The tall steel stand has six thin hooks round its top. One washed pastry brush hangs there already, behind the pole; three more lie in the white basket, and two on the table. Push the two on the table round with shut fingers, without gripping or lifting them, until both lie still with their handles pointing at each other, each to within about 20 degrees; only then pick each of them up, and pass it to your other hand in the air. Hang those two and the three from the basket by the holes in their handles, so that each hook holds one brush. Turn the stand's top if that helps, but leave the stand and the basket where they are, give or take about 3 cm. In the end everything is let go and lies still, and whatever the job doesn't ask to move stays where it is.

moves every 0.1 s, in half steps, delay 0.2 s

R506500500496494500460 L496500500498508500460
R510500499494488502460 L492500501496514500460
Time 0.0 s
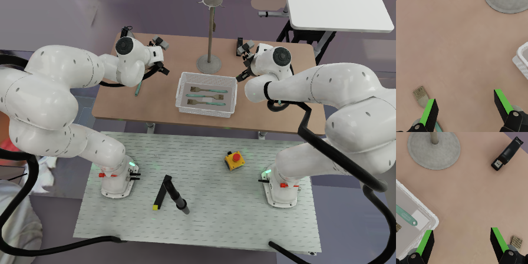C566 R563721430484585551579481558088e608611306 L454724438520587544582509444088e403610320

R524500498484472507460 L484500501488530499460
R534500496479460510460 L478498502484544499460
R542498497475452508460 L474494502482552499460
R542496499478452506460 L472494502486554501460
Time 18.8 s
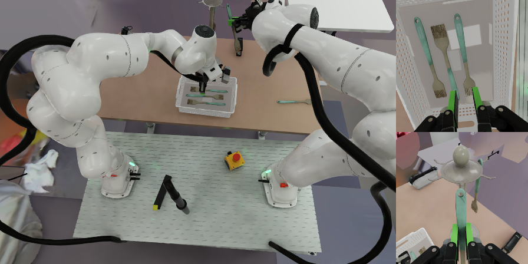C566 R538658445439550562571500570013e620612303 L509721402500600500490500401028e420613333

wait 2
R500502502 L520524493
R500504502 L539548483500498500500
R496506506 L555576484
R495508508 L553584490
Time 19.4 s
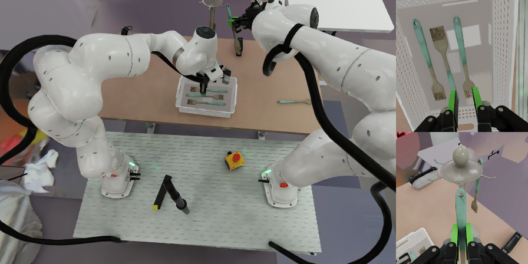C566 R538659446439550562571500570013e620612304 L513726400500600499490499401028e424615334

R493510513 L542576499
R495512510 L534566500
R493508509 L518540501
R492508507 L506522502
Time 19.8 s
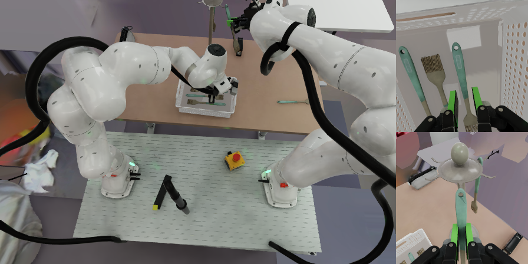C566 R537661448439550562571500570013e619611306 L522742399499600499490499400028e435619337

R493508509 L500508502
R493510509 L500506498
R493506509 L500506498
R492506507502500504490
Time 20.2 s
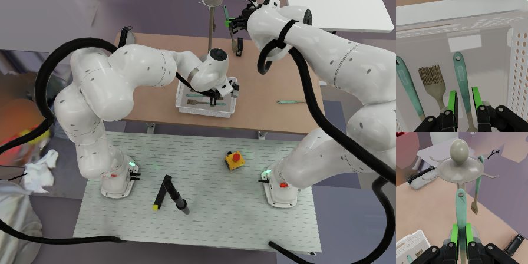C566 R535663449439550562571500570013e618611309 L522745399499600499490499400028e439621338

R494504506507500508490
R494504506509500509490
R494502506509500507490
R496502506506498506490
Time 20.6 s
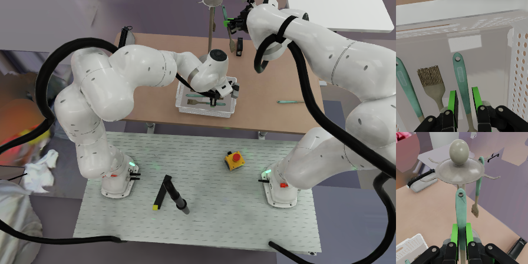C566 R534664450438545564572501570013e618611311 L522746399500600500490499400028e439621338

R498502504
R498500502502500502490
hold
hold
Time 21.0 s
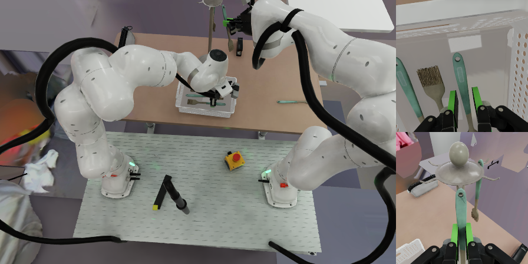C566 R533664451436542565571500570013e618611314 L522746399500600500491500400028e439621338

hold
hold
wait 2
R502500498500500500515 L500498500500500500473
R504498496498500500515 L500498500500500500473
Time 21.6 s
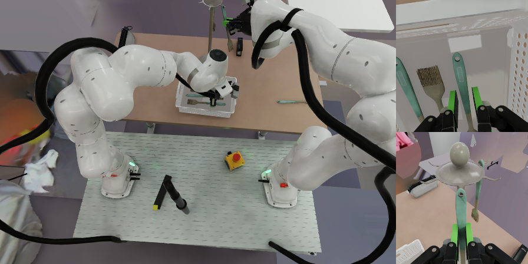C566 R533664451436541565571500570013e618611314 L522746399500600500491500400028e439621338

R519490485494498494515 L500498500500500500476
R528488472489498489507 L500500500500500500486
R541484455481498481500 L500500500500500500488
R529490464485500485500 L500500500500500500488
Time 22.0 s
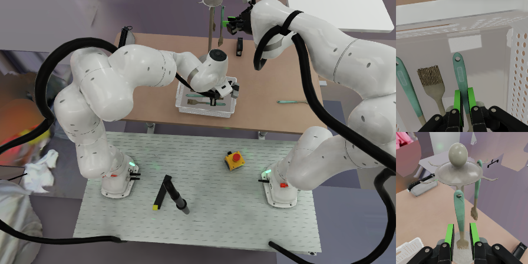C566 R536662449437546563571500571028e619612310 L522746399500600500491500400013e439620338

R557518462483494481500 L500486500500500500488
R581546456480486477500 L500472500
R611568448478478474500 L500426500
R609564450482476477500 L498392502
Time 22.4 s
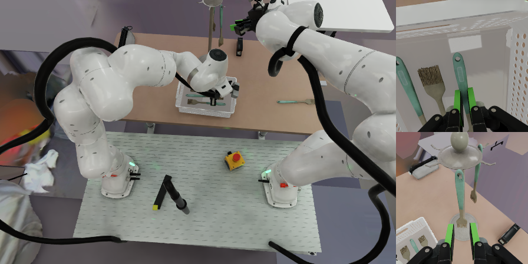C566 R548667441442563552567500574028e622612300 L523743399500600499490499400013e436619337

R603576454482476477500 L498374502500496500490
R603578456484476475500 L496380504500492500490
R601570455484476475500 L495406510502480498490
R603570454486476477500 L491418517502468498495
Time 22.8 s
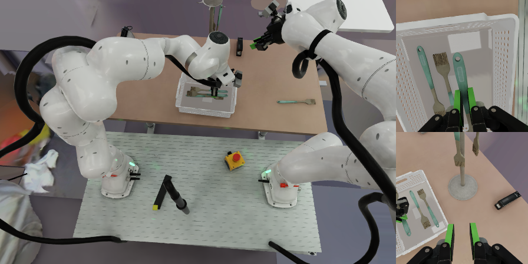C566 R571682431448578533553499585028e625614294 L522720399502600499493499400005e428615335

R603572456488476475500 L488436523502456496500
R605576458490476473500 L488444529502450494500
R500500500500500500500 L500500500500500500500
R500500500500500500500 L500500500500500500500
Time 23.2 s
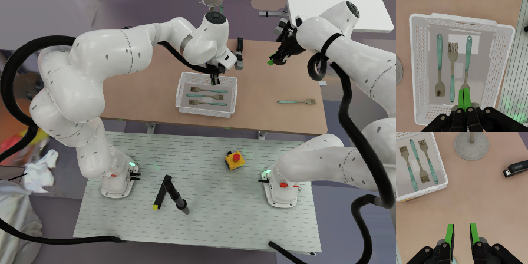C566 R593697421459590517537499593028e626614293 L521705403506600501523500403000e423614333

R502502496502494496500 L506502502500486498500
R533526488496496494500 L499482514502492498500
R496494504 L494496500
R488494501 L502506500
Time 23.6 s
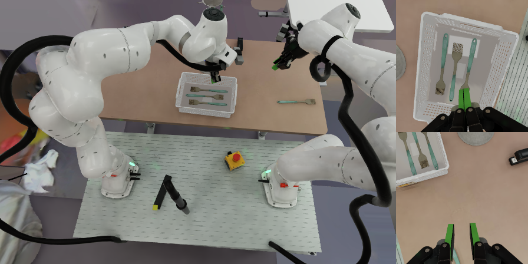C566 R594698421459590517537499593028e625614293 L521704404506600501524500403000e422613333

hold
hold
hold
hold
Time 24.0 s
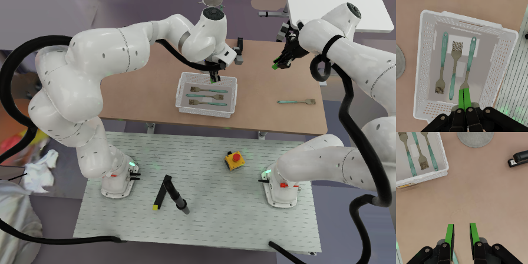C566 R593697421459590517537500593028e626614293 L521705403506600501523500403000e422613333

L502504496500506502527
L502508494500512502527
L503522484498528506524
L505532480499540508514
L506550477498536506500
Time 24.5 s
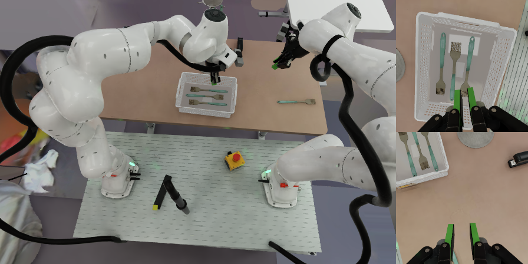C566 R593697421459590517537500593028e626614293 L521706402504600501513500401023e423614333

L507558483498528504500
L503576492500516502500
L508588495500506500500
L508596497
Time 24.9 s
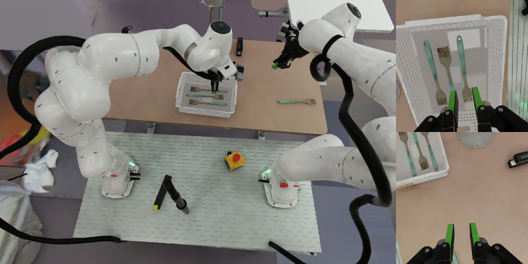C566 R593697421459590517537499593028e626614293 L522719399499600500492500400028e428616335

L506596500
L506582500
L508572497
L506546498
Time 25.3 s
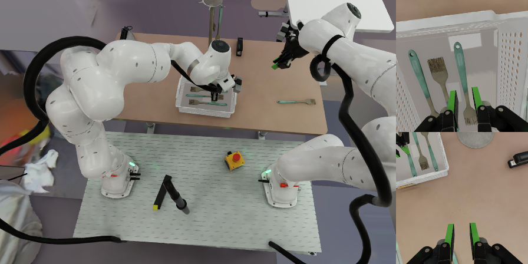C566 R593697421459590517537499593028e626614293 L523738398499600500491500400028e435619337

L502526500
L500508500
L500506498
L500504498
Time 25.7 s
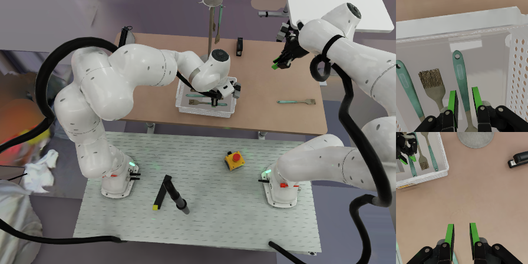C566 R593697421459590517537499593028e626614293 L524745398499600500491500400028e439621339

hold
hold
hold
hold
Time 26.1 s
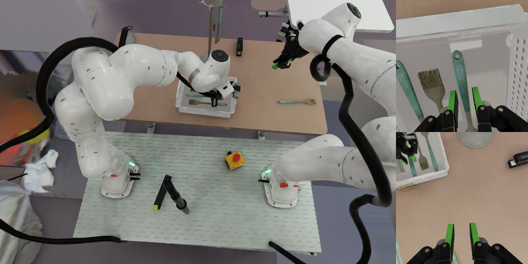C566 R593697421459590517537499593028e626614293 L524745398499600500491500400028e439621339

hold
hold
R520514493498496494500 L500500498500500500473
R539528485495492490500 L500502500500500500473
R572550473493486482500 L500502500500500500476
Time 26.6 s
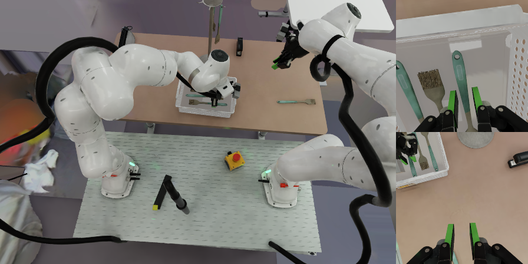C566 R594698421460590516536499593028e625614294 L524745398500600500491500400024e439621339

R588560466492482476500 L500502500500500500486
R595566461492480475500 L500486500500500500488
R594564463492480475500 L500472500500500500488
R596564463494480474500 L498426500500500500488
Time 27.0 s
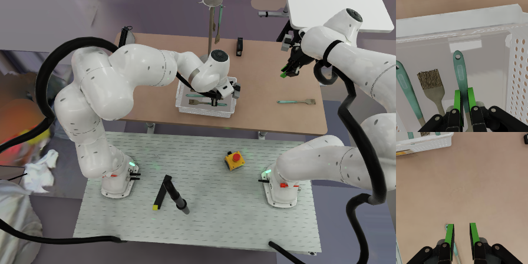C566 R610709414472596507524499597028e624614294 L524745398500600500491500400012e437620339

R594566463496480474500 L498394500
R594566463498480476500 L496374502500496502490
R596566463498480474500 L494380504500494502490
R576550472499486480500 L493404513500480500490
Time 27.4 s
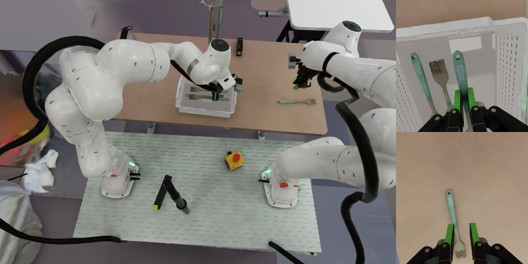C566 R629723406489599501509500600028e623613295 L524725398501600500492500400012e431617336

R555538480499490484500 L491418519500468496490
R527516492499494492500 L486436525502458494490
R512506497 L486444525501450492490
L484448525503448492490
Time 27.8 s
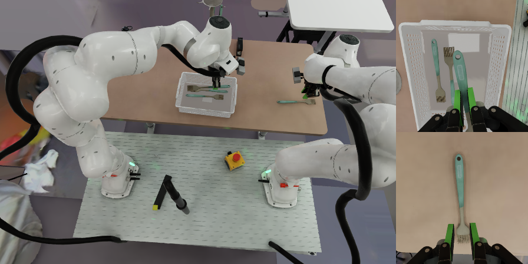C566 R641731402501600500501500600028e622613296 L523708402505600500513500401012e424614334

L486448527505450490490
L484448529507450487490
L484448529509450487490
L484450527513450487490
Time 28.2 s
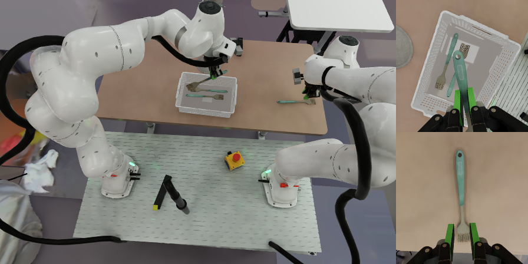C566 R641731402501600500500500600028e622613296 L520696407512599506550499413012e417612332

L486448527517452485490
L486450527521456482490
L482450531525456482490
L484446531531460482490
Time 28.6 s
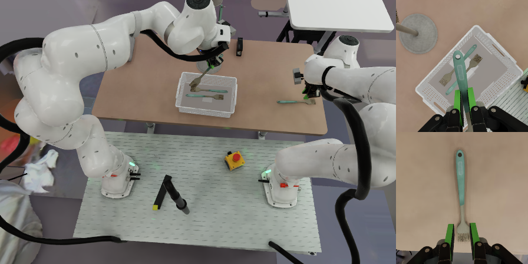C566 R641731402501600500500500600028e622613296 L518685413519596522577500436012e409611327

L484444531535464481490
L482444531539468481490
L481444536543472483490
L483442535547476483490
